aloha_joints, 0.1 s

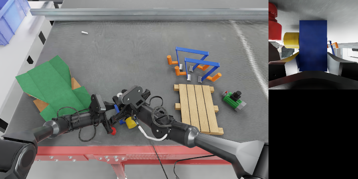R joints 44 90 -53 28 -16 -26, 360 9 187, 76 57 -31, -60 80 1, 26. L joints -14 110 -51 72 -55 -35, 355 25 74, 31 -89 -33, 95 32 0, 54. Camera 0 -9 746, 57 -5 -82, -10 -99 -1
[-0.248, 1.928, -0.888, 1.264, -0.952, -0.616, 0.66, 0.766, 1.564, -0.932, 0.494, -0.283, -0.460, 0.31]

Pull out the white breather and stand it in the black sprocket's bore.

[-0.250, 1.929, -0.879, 1.250, -0.961, -0.604, 0.16, 0.775, 1.553, -0.932, 0.511, -0.276, -0.478, 0.00]
